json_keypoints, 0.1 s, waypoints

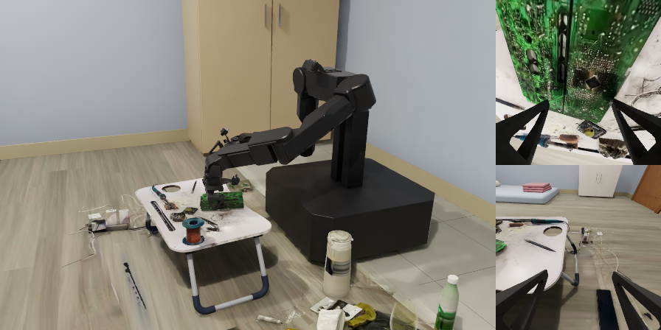R 428 -320 86, 93 0 -37, 1 -100 4, 99. L 544 55 28, -1 -20 -98, 10 97 -20, 99. Camera 981 1692 798, -32 -88 -34, -94 34 0
{"right": {"points": [316.9, -319.8, 130.3, 427.6, -260.1, 83.9, 429.3, -379.3, 88.0]}, "left": {"points": [545.7, 79.7, 145.8, 550.0, 113.2, 16.1, 538.1, -2.8, 40.5]}}

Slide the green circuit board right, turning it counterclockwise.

{"right": {"points": [317.4, -319.2, 130.8, 427.8, -259.5, 83.9, 429.7, -378.6, 88.3]}, "left": {"points": [523.7, 73.4, 147.6, 528.8, 106.4, 17.8, 514.6, -9.2, 42.5]}}
